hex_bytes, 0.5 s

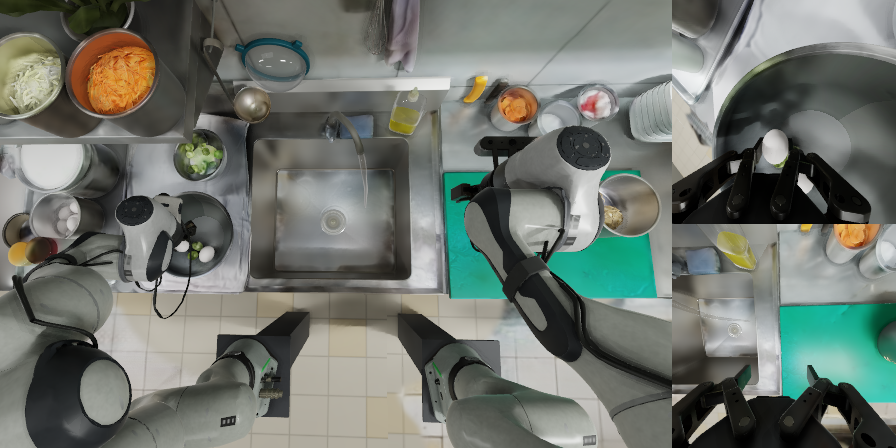R 304 777 154, -1 100 0, 100 1 -1, 88. L -520 958 60, -23 97 -12, 74 26 63, 42. Camera 1018, -5 99 12, 100 5 0

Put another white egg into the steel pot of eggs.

8008008008008008000038CE7774587C9804846C47
